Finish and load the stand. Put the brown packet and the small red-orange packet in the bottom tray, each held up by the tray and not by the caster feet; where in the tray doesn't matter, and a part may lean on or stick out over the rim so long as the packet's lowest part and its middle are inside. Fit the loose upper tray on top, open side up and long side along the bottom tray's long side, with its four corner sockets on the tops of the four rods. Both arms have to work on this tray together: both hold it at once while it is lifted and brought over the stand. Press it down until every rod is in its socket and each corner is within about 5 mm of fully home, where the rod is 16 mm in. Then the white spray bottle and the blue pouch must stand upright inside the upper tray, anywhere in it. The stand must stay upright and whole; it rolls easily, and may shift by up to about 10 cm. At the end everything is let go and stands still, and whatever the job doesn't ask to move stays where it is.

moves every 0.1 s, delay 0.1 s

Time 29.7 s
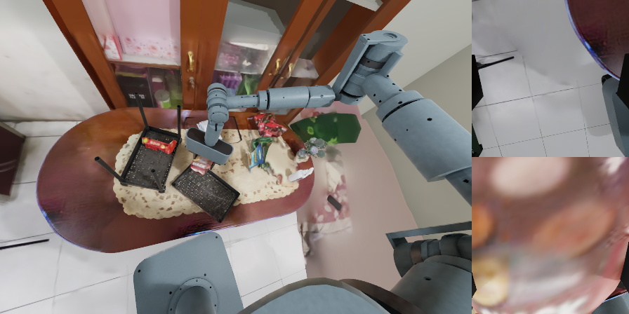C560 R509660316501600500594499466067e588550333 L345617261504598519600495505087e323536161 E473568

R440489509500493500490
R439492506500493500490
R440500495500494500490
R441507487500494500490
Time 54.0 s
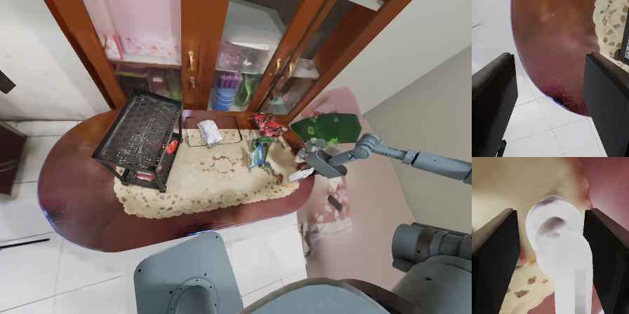C560 R643668323507599512584500446031e687532270 L384605327500600500599500486041e359531244 E473568

R500500500500500500478
R500500500500500500479
R500500500500500500479
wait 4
R497489501
R494478501
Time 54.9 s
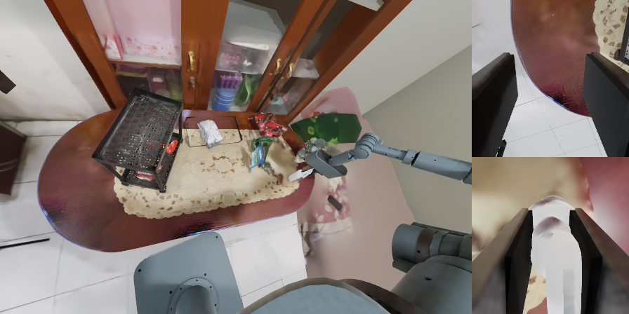C560 R643668323507599512584500446021e687532270 L384605327500600500599500486041e359531244 E473568

R480465504501497501490
R468455507501494501490
R459455510501493501490
R454457510501491501490
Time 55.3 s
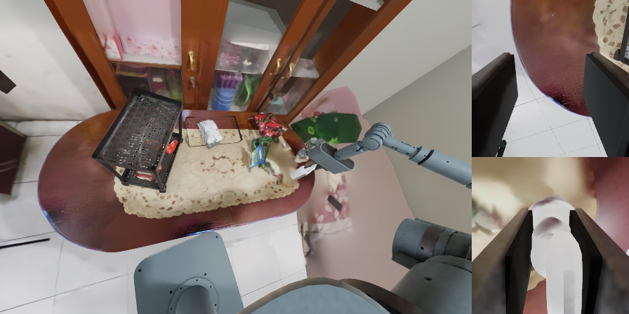C560 R637654323508599511586499450021e689536263 L384605327500600500599500486041e359531244 E473568

R452460511501490500490
R450463511501490500490
R449464510500489500490
R449465510500489500490
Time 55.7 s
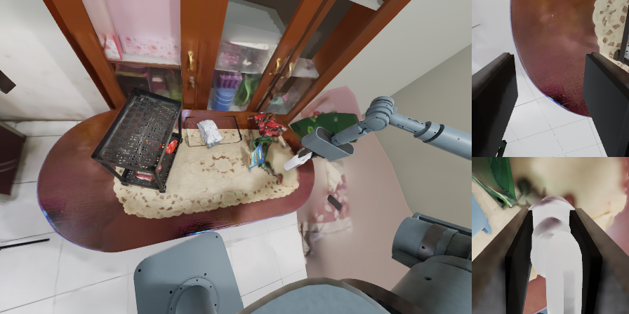C560 R613635328505599512593500464021e681526280 L384605327500600500599500486041e359531244 E473568

R447467510501490499490e463465542
R447468509500490499490e459465540
R446468509500490500490
R445469510501491500490
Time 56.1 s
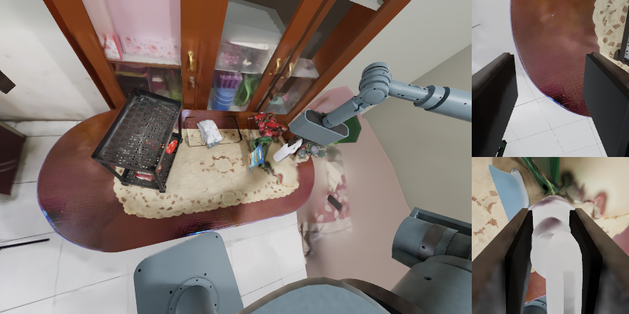C560 R593622331503599512597500477021e668514296 L384605327500600500599500486041e359531244 E473568

R444472508501491500490
R443474507500492500490
R441476507500493500490
R439479506500494500490
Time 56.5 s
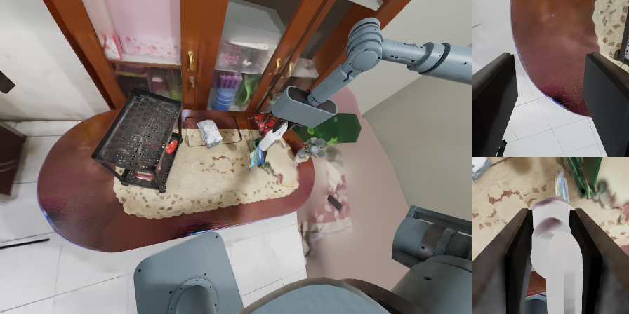C560 R566608336501599514600500490021e646504310 L384605327500600500599500486041e359531244 E473568

R440481505500493500490
R439481505500493500490
R439481505500493500490e443489513
R439482505500492500490
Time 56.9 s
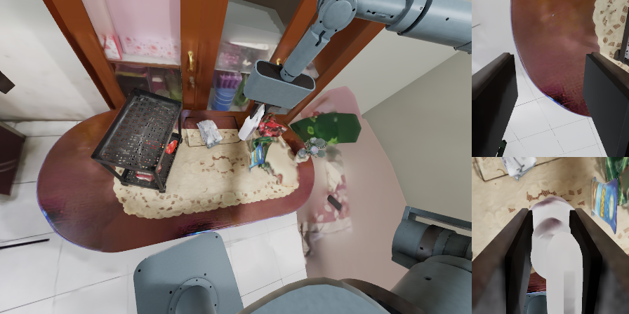C560 R539599339500599514600500500021e623499319 L384605327500600500599500486041e359531244 E473568

R440482505501492499490
R439483504501491500490
R438483504500491500490
R439483505500491500490
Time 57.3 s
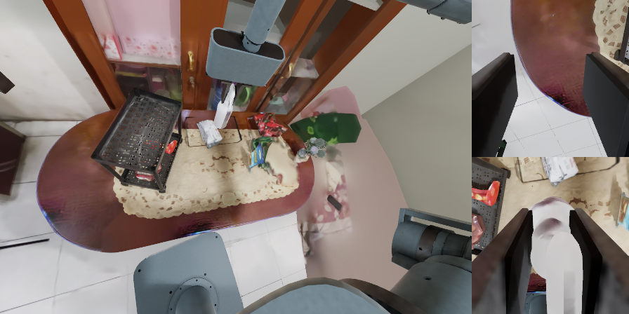C560 R513591342498599514599500513021e600497322 L384605327500600500599500486041e359531244 E473568

R438485504500491500490
R438487504500492500490
R437495504500491500490
R437503504499491500490
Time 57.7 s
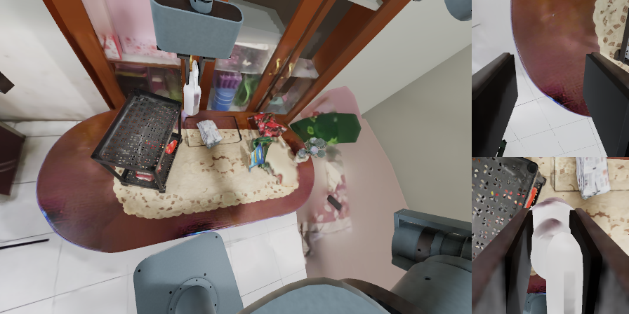C560 R487585345496599514596500526021e575500321 L383605327500600500599500486041e359531244 E473568

R447518503499493500490
R456530502500494500490
R473531500500496500490
R487528499
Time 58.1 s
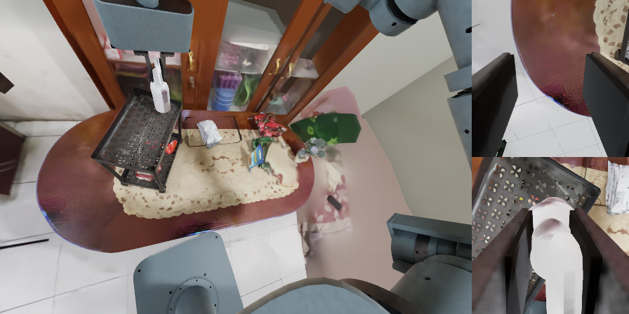C560 R465593347495599513593500537021e555509318 L383605327500600500599500486041e359531244 E473568

R495523500
R498519500
R499510500
R500502500
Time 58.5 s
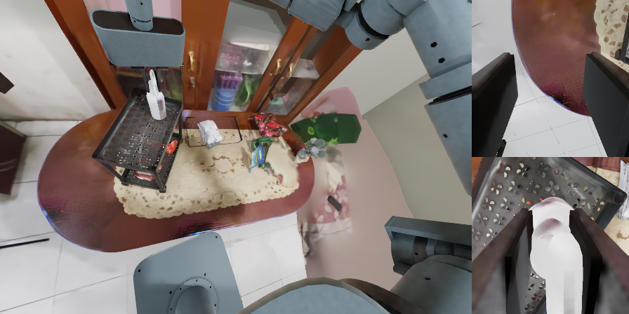C560 R463602347495599512593501537021e552515318 L383605327500600500599500486041e359531244 E473568

hold
hold
R501500500500499500534
R500500500500499500534
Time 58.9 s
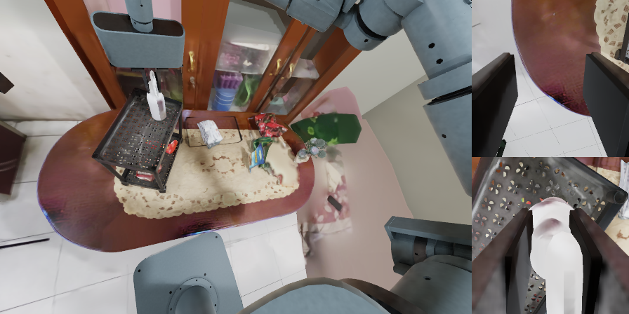C560 R463602347495599512593500537026e551515318 L383605327500600500599500486041e359531244 E473568

R500500500500500500524
hold
hold
hold
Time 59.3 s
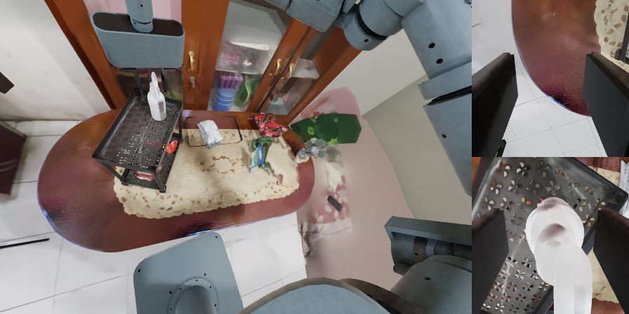C560 R463602347495599512593500538055e551515318 L383605327500600500599500486041e359531244 E473568

hold
R500488501
R500477501
R503465501
R506457501500501500500
R514458499500503500500
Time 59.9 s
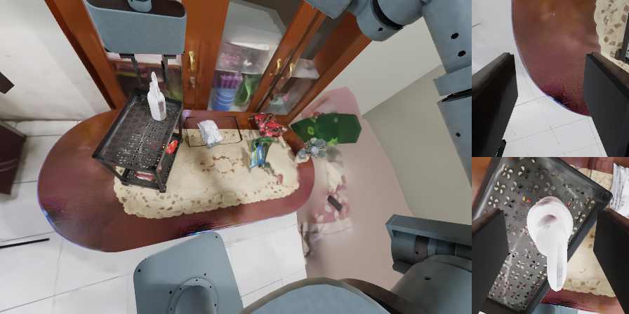C560 R464591347495599513593500538055e553509317 L383605327500600500599500486041e359531244 E473568

R524463496501504501500
R537482493501505501500
R548500491500507500500
R555513492500507500493e554495516
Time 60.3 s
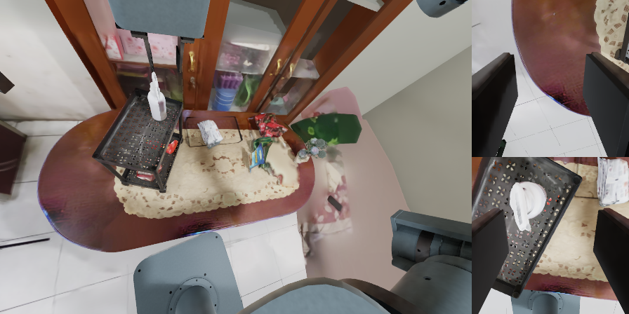C560 R474579344495599513595501532055e563500317 L383605327500600500599500486041e359531244 E473568

R559521493500506500493
R559526494500505500500
R559529496500505499500
R558530496500505499500
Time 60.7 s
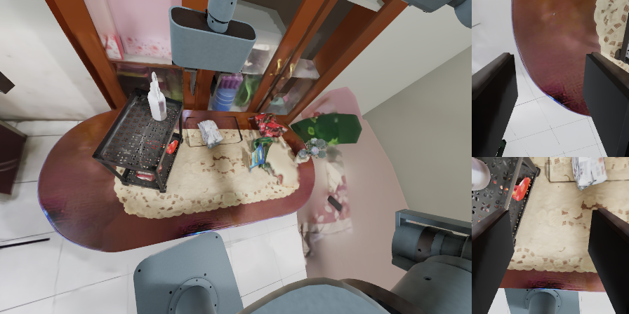C560 R501589340497599513598500522048e589499323 L384605327500600500599500486041e359531244 E473568

R557531497500505500500
R557533497499504500500
R557533497499504500500
R556533497500505500500
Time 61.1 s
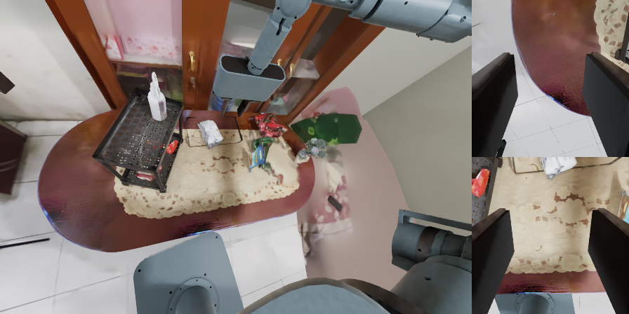C560 R522601339497599514599500516048e608501324 L384605327500600500599500486041e359531244 E473568

R556534497500505500500
R555535496500504500500
R555536495500504500500
R554538494499504500500
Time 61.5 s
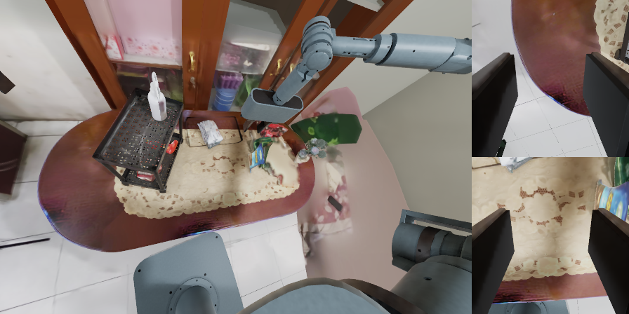C560 R549618337498599514600500509048e631507320 L384605327500600500599500486041e359531244 E473568

R552539494499504500500
R544539496500504499500
R537538497
R524530498
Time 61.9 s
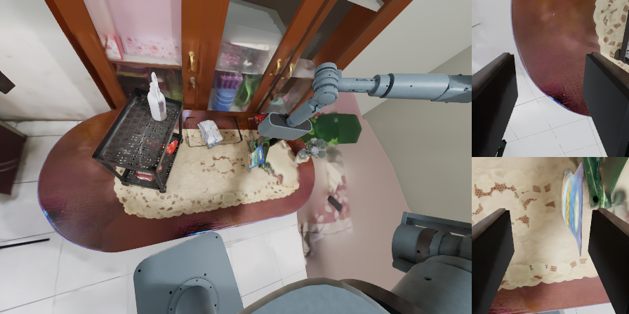C560 R569635335499599515600500503048e645514316 L384605327500600500599500486041e359531244 E473568

R514523500
R506512500
R502503500
hold
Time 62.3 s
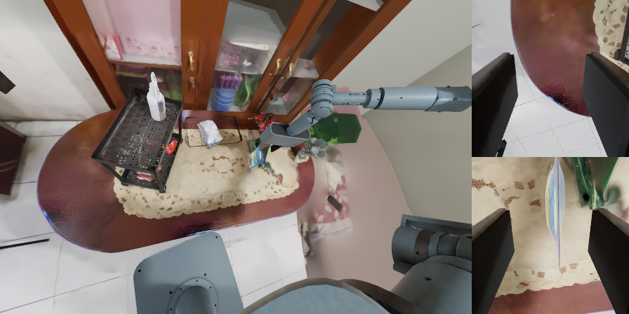C560 R574643335500599514600500503048e648518315 L384605327500600500599500486041e359531244 E473568

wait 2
R502510500500501500500
R503520501500502500500
R503533502
R502542503499502500500
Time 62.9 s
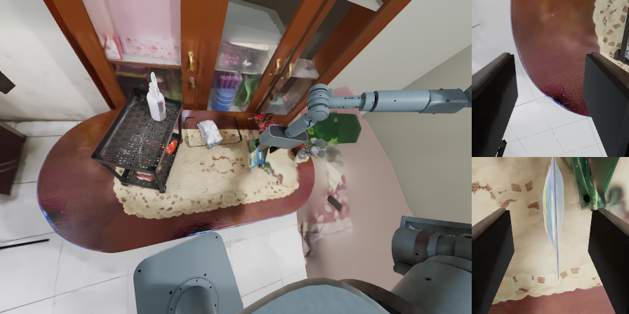C560 R575647335500599514600500502048e647520316 L384605327500600500599500486041e359531244 E473568

R502538503
R501531503
R501525502
R501520501
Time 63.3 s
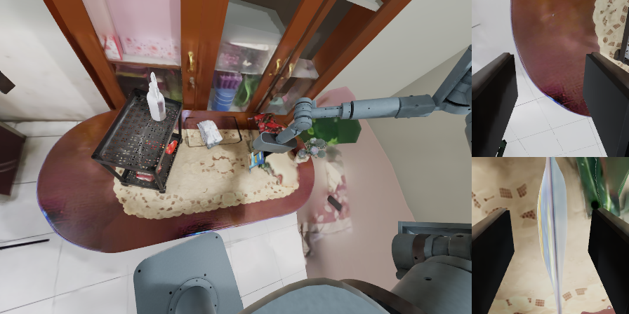C560 R576663338500599514600500500048e642528321 L384605327500600500599500486041e359531244 E473568

R500510500500500500460
R500502499500500500460
R500500500500500500470
R500500500500500500490
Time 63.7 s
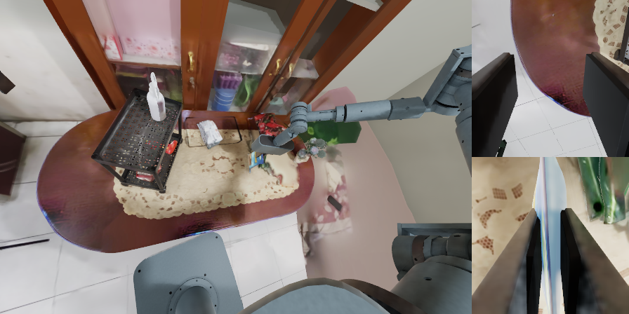C560 R576668338500599514600500500009e641531322 L384605327500600500599500486041e359531244 E473568

R500500500500500500494
R500500500500500500494
R500500500500500500494
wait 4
R498489499
R496479499
R486465497500498500494
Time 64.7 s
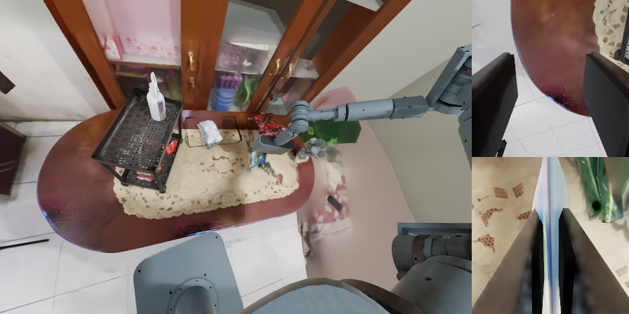C560 R576665338501599514600499500006e641529322 L384605327500600500599500486041e359531244 E473568

R478454495500496500494
R468453494501494501494
R460455492501493501494
R456458490500493500494
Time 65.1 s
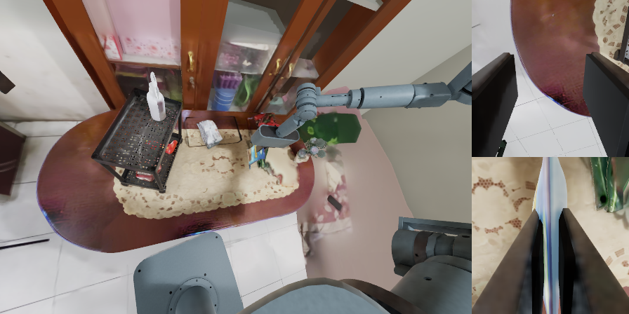C560 R565647335500599513600499506006e638521321 L384605327500600500599500486041e359531244 E473568

R454460490500493500494
R454461489501492501494
R454461489501491501494
R455461489500492500494
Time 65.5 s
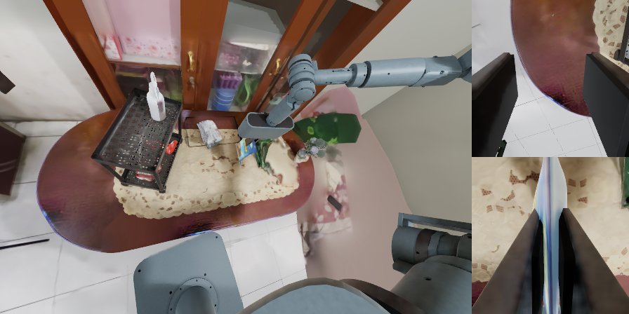C560 R546629330498599513598500517006e625512324 L384605327500600500599500486041e359531244 E473568

R455461489500492500494
R455460488500492500494
R456459488501492500494
R455460488501492501494
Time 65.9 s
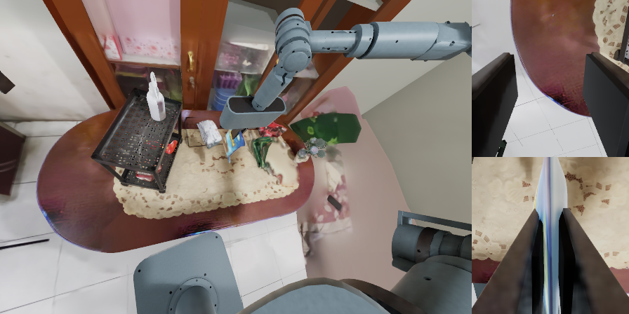C560 R527612325497599513596499529006e611505325 L384605327500600500599500486041e359531244 E473568

R454461488500492501494
R452464489500492500494
R450467490500492500494
R447472490500492500494
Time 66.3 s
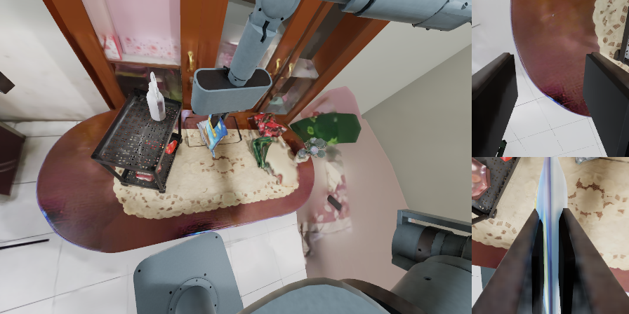C560 R507596321495599512591500541006e594499323 L384605327500600500599500486041e359531244 E473568

R445476490500492500494
R443482491500492500494
R441487493500493501494
R440497493500493500494
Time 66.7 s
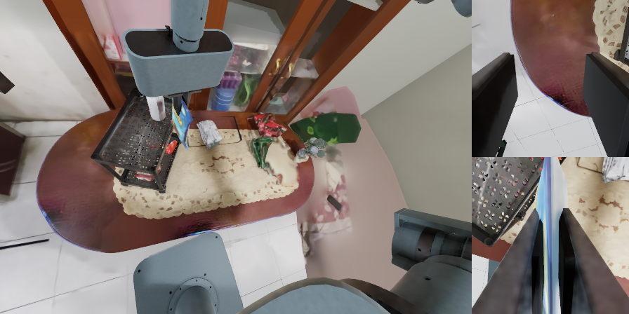C560 R482586319493599512586500551006e574498320 L384605327500600500599500486041e359531244 E473568

R440505493500493500494
R450519494500495500494
R460530495500496500494
R476530496
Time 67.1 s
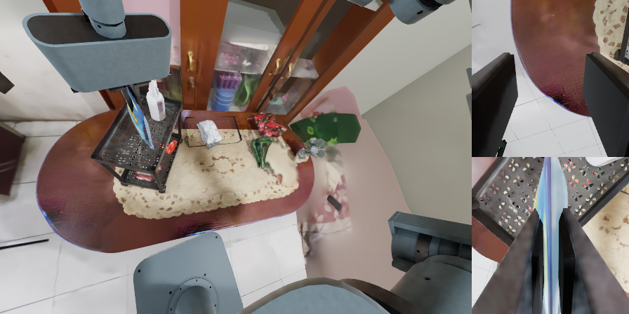C560 R459590316491599511581500559006e553504315 L384605327500600500599500486041e359531244 E473568

R488527497
R494522499
R497517499
R499509499
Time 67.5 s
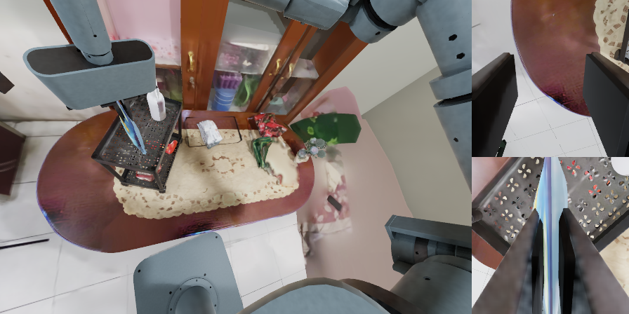C560 R454600316491599511580500560006e547511314 L384605327500600500599500486041e359531244 E473568

R500503499e500506502
Re500505502
hold
hold
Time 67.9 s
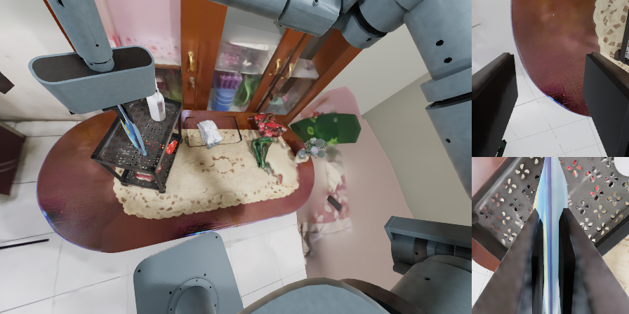C560 R453602316491599512580500560006e546513314 L384605327500600500599500486041e359531244 E473568

hold
R500499500500499500539
R500500500500499500539
R500500500500500500525
hold
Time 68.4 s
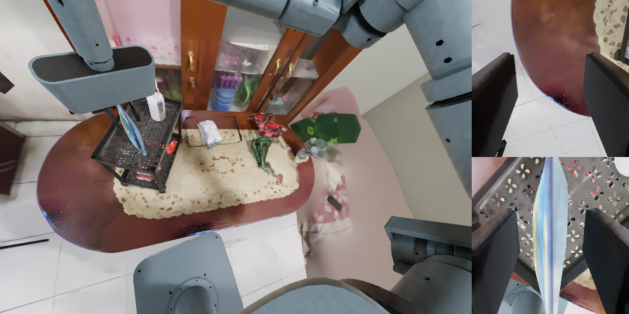C560 R453602316491599512580500561043e546513314 L384605327500600500599500486041e359531244 E473568

hold
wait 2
R500490500
R500480499
R502467497
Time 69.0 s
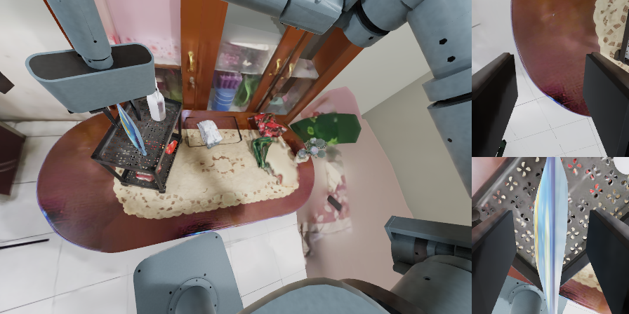C560 R453600316492599511579500561045e546512314 L384605327500600500599500486041e359531244 E473568

R505459497
R511460499
R517463500
R531472503e531486511
